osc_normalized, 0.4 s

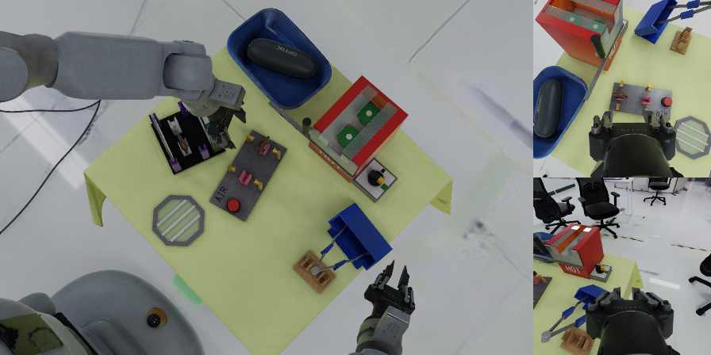R 619 -336 192, 70 25 -67, 34 -94 -1, 22. L 589 92 142, 14 -28 -95, -90 -44 0, 61. Camera 361 -228 1448, 15 16 -98, 72 -69 0

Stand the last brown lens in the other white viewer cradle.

[0.000, 0.000, 0.000, 0.000, 0.000, 0.000, 0.56, 0.086, -0.074, -0.119, 0.041, 0.022, -0.134, -0.21]
